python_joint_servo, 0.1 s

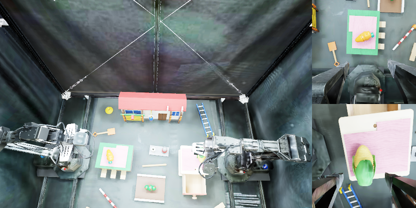R joints -6 -28 35 1 81 -88, 22 -255 184, 0 1 -100, 13 99 1, 64. L joints -3 -50 20 2 92 -4, 2 306 331, 0 -45 -89, -100 0 0, 64. Camera -216 4 1238, 43 -1 -90, 2 -100 2
right.servo_j([-0.105, -0.484, 0.616, 0.015, 1.407, -1.529])
right.gripper.move(0.064)
left.servo_j([-0.059, -0.869, 0.346, 0.027, 1.605, -0.065])
left.gripper.move(0.064)

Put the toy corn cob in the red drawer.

right.servo_j([-0.113, -0.473, 0.622, 0.018, 1.405, -1.533])
